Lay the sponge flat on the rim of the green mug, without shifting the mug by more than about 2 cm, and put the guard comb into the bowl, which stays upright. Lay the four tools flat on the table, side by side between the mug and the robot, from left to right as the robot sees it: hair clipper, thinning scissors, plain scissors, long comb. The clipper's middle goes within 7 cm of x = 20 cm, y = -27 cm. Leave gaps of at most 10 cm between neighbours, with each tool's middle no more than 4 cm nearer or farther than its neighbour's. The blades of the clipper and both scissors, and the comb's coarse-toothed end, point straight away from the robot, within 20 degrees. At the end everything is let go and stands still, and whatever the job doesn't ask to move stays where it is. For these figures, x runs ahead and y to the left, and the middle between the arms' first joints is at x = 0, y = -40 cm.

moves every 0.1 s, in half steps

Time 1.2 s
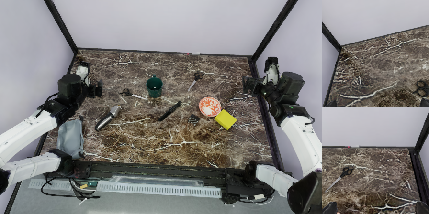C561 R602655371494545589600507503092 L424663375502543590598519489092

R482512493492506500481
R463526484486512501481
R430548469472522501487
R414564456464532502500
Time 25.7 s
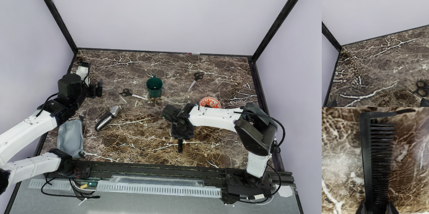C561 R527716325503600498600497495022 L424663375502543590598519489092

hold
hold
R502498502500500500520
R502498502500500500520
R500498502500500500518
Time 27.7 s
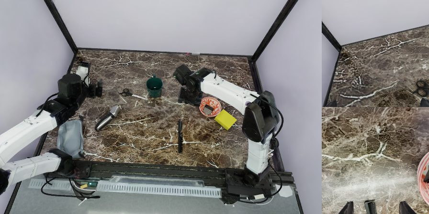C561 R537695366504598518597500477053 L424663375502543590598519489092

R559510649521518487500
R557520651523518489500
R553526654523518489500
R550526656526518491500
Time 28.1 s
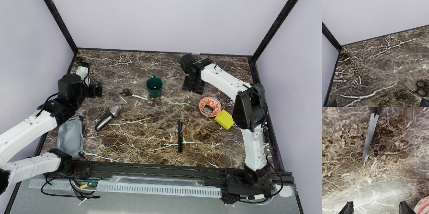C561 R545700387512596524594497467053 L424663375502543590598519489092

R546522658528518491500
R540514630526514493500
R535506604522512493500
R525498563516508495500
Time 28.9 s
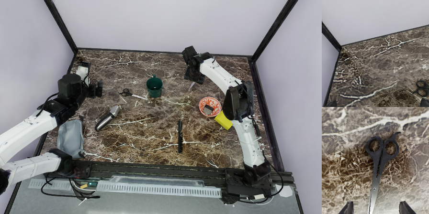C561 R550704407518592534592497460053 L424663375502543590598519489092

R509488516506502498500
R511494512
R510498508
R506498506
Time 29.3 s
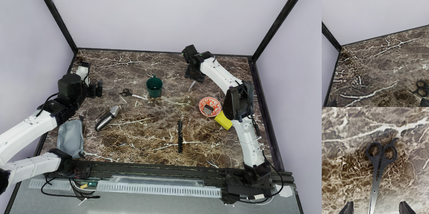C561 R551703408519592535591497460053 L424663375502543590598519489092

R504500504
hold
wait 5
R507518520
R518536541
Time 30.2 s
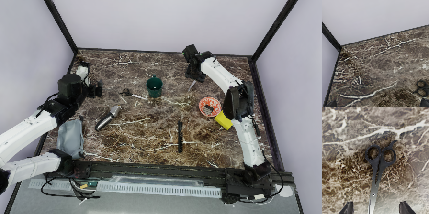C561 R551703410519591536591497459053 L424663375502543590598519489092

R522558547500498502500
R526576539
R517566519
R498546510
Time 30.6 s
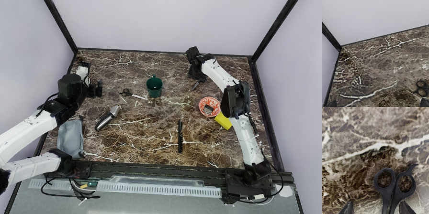C561 R557713416521591535591495458053 L424663375502543590598519489092

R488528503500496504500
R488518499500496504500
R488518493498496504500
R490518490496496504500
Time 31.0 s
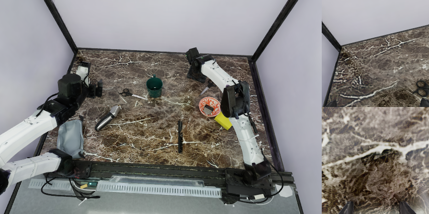C561 R557715417520591537591496459053 L424663375502543590598519489092

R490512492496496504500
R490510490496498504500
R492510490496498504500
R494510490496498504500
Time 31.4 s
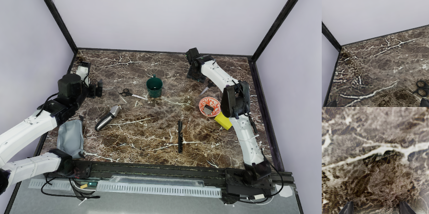C561 R556715417520590538591497459053 L424663375502543590598519489092

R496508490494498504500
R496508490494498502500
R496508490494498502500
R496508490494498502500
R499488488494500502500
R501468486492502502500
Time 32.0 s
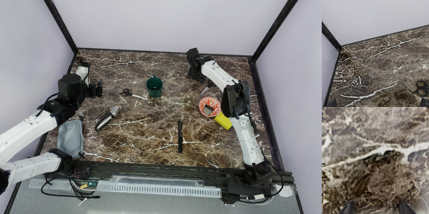C561 R556715417519591538591498459053 L424663375502543590598519489092

R526448465482516507500
R551430445475532511500
R573436432471550517500
R594444421467562520500
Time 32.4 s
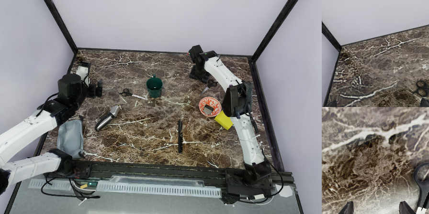C561 R561712410517596523587496451053 L424663375502543590598519489092

R589446428473558519493
R569436441483550517493
R534434464495532512495
R511440483502520508500
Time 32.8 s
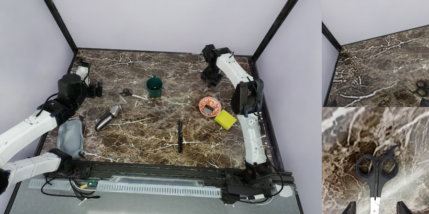C561 R572709402513599507574495433047 L424663375502543590598519489092

R500452494506512504500
R500460496506508500500
R502458500508506500500
R502454504508506500500
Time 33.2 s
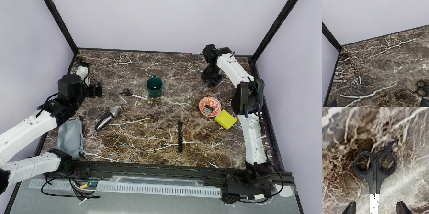C561 R572709401512599506573495432047 L424663375502543590598519489092

R502456504508504500500
R502468504506504498500
R502480506
R502492506
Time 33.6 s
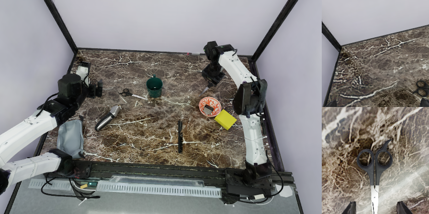C561 R572704401511599508571498430047 L424663375502543590598519489092

R502500504
R502504502
R502504502
R500506502
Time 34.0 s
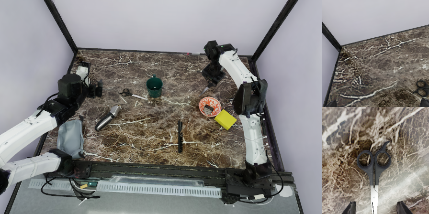C561 R572703401513599509571497430047 L424663375502543590598519489092

R498506502
R498508500
R498508500
R500510498
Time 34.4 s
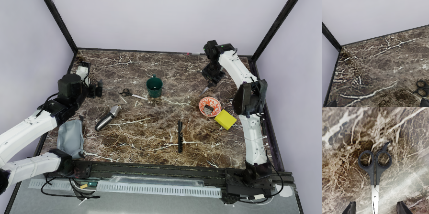C561 R572703401513599509571497430047 L424663375502543590598519489092

R500510498
R500510498
R500510498
R500510498
R500510498
R500508498
R500508500
R500506500
R500506500
R502530506
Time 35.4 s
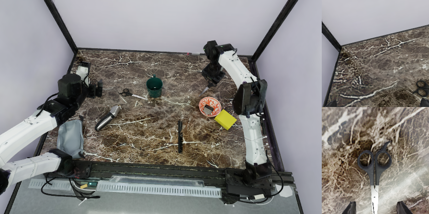C561 R572703401513599509571497430047 L424663375502543590598519489092

R505552512
R507568512
R507574514
R507560512
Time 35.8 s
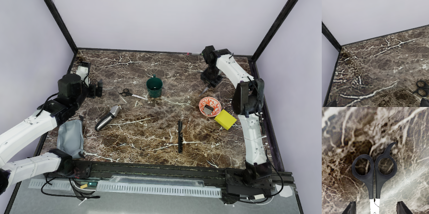C561 R572712401514599507571495430047 L424663375502543590598519489092

R505544514
R507524514
R507512512
R506510508
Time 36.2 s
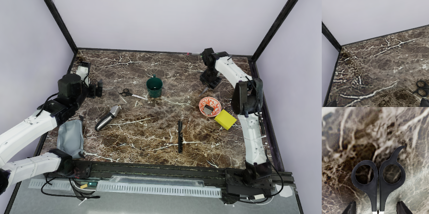C561 R572715402513599508571497430047 L424663375502543590598519489092

R508510506
R508510504
R508508504
R506508502
R504508502
R504508502500498502460
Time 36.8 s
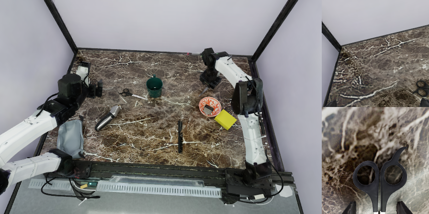C561 R572715403513599510572498430039 L424663375502543590598519489092

R502508502500498502460
R506508494498498500469
R509508486492500498484
R509508486492500498484
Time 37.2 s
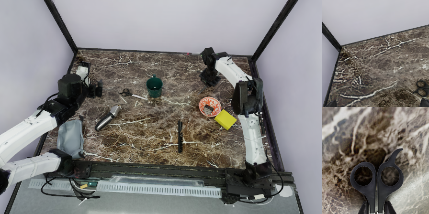C561 R571715405512599513572500431017 L424663375502543590598519489092

R509508486492500498484
R509488486492500498490
R509470486492500498490
R509456486492500498490
R508440490
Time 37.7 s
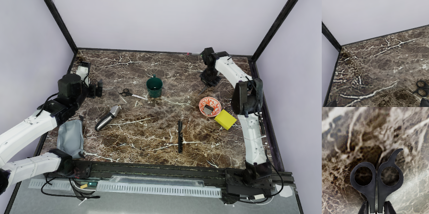C561 R571714403512599510573498431017 L424663375502543590598519489092

R506444494
R506454494
R508470492
R508474492
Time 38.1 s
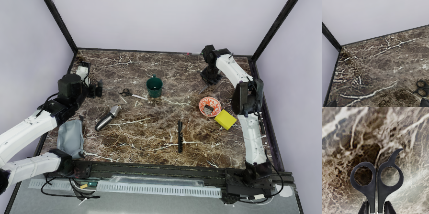C561 R572711403513599509573497431017 L424663375502543590598519489092

R506474496
R506474498
R504476500
R502478502
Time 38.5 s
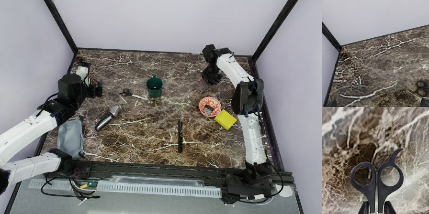C561 R572710403513599508572496431017 L424663375502543590598519489092

R500484502
R498486502
R498490502
R496490502
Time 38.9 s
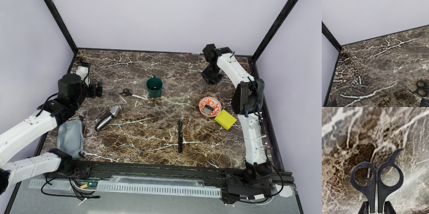C561 R573709402513599508572496431017 L424663375502543590598519489092

R496492504
R498492504
R498492504
R498492502
R498494502
R498494502
R498494502
R498494502
R498494502
R498494502
R498494502
R498496502
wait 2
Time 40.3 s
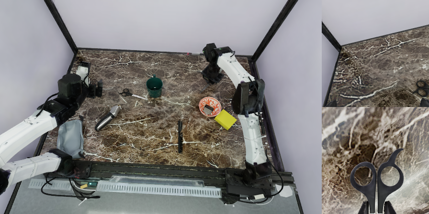C561 R572708403513599509572497431017 L424663375502543590598519489092

hold
hold
R500474500502500500490
R500448500504502502490
R494406492510492502490
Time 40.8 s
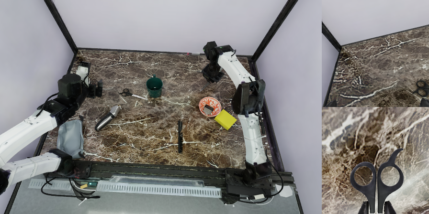C561 R572704404512599511572499431017 L424663375502543590598519489092

R491376480512482501490
R469392447502446498490
R452422422492412494490
R431476401483382489490
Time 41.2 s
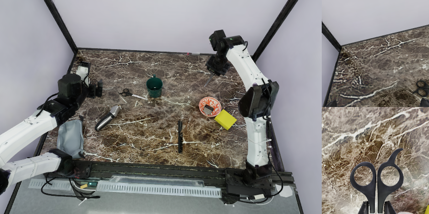C561 R570684399508598520586504448017 L424663375502543590598519489092

R415514392479366487490
R409530398485360489490
R410524412494358494490
R412514420500358500490
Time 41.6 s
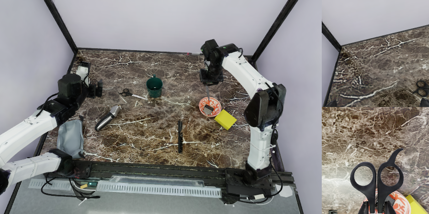C561 R558684382501599514599497510017 L424663375502543590598519489092

R412508422502356502490
R412510418502356502490
R410514414502356500490
R411528408500356500490
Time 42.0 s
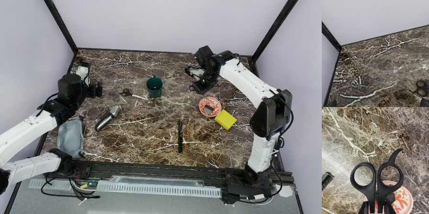C561 R546682370491599513572497569017 L424663375502543590598519489092

R411536406498356500490
R415552404496356500490
R415562402496356500490
R417570400496356500490
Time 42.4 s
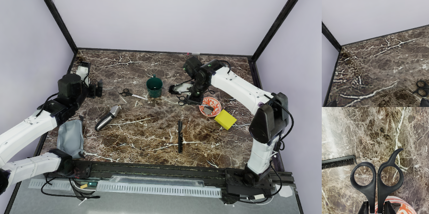C561 R534686356486599505514497599017 L424663375502543590598519489092

R417572398496356500490
R419572398496356500490
R421580396494356500490
R425592394492358496490
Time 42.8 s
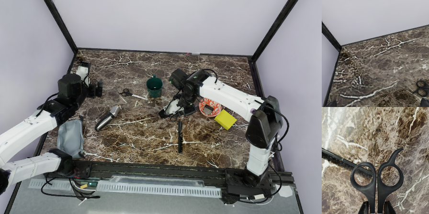C561 R521689342484599499448493585017 L424663375502543590598519489092

R429604391490358492490
R433610391490360490490
R435606395490362490490
R450602418492392492490
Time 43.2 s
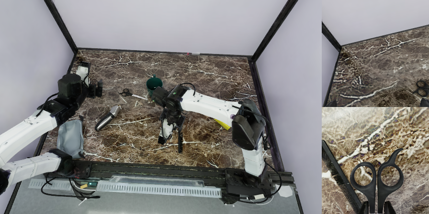C561 R510700327491599489407496536017 L424663375502543590598519489092

R467602442492420494490
R490596464492454494490
R503590480492474492490
R513578481491486488490
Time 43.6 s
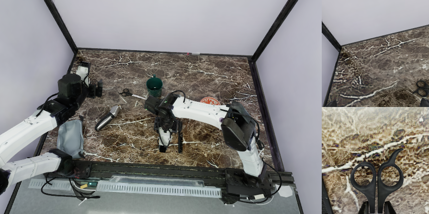C561 R506707324491599489401493512017 L424663375502543590598519489092

R515568479489492488490
R517558477489494486490
R521556477489496486490
R521554475489496485490
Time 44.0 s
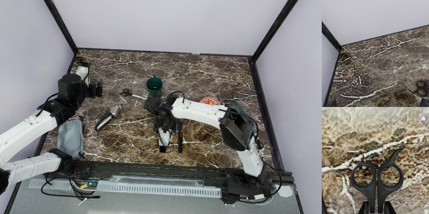C561 R505708324491599489401492510017 L424663375502543590598519489092

R521554475487498485490
R521548477489498486490
R515532481492498490490
R507512486496498496490
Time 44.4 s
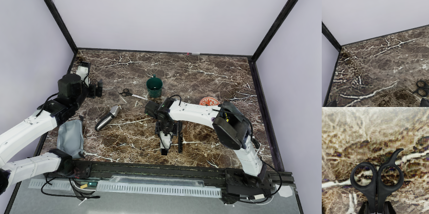C561 R508715322497599485400499510017 L424663375502543590598519489092

R496496494
R498496496
R498496498
hold
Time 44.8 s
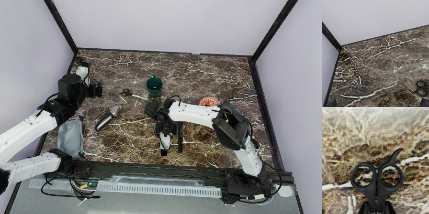C561 R508715321498599484400499509017 L424663375502543590598519489092

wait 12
R500498502500500500516
R500498502500500500516
R500498502500500500515
hold
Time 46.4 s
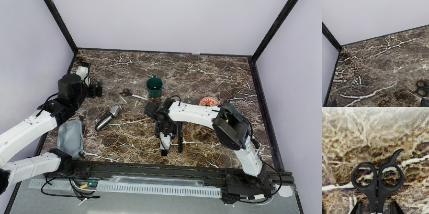C561 R508715321498599484400499509032 L424663375502543590598519489092

R498498504
hold
hold
R504476502498504500500 L505520486484508505479
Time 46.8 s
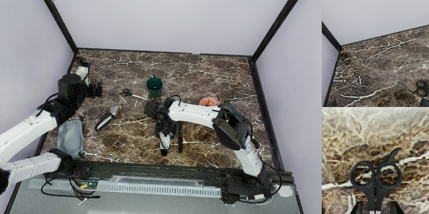C561 R508715321497599484400499509032 L424663375502543590597519489088

R510452502498508500500 L513540471467514512479
R547426510492536502500 L523574447437526519486
R583408518486564505500 L535596428413534524500
R623404528480596509500 L540620410393540527500
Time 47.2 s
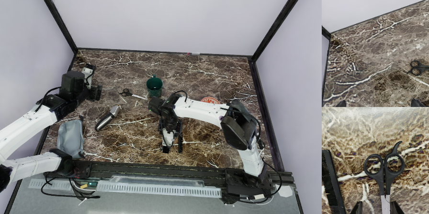C561 R514706322494598481403498523032 L426670371505564577595521476071

R644412531477614511500 L541642388377542530500
R643430525475620513500 L536648374373536528500
R633442524475622517500 L530638368373530526500
R625452526479622523500 L520606381393522519500
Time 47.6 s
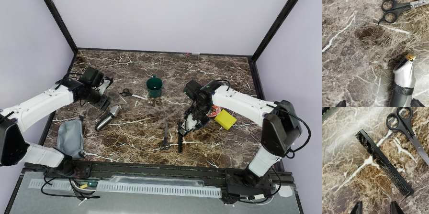C561 R538694328476595480432499573032 L433692360503595530587512452071

R626456530483624527500 L515576395413516514500
R626464534487626531500 L506536422442510507500
R626470540492626534500 L503508446466508504500
R626480544498626536500 L500494464480506501500
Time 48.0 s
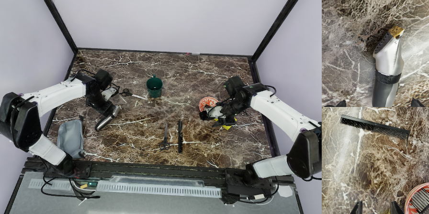C561 R562688333457590497490498599032 L434700352500600504585502447071

R628484546502624536500 L501492472486504501500
R626486548508620536500 L501494476488504501500
R625484550512616533500 L501494478490504500500
R600488547513596527500 L501494482492504500500
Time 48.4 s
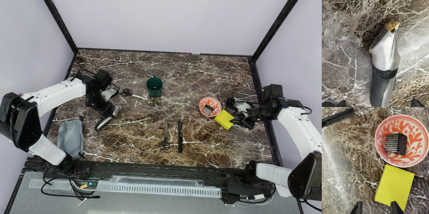C561 R584685338453583529551498586032 L434699350500600501584501446071

R578490542513576523500 L499496488494502500500
R540494534511546515500 L498498492
R517498525509526512500
R505500518506512508500
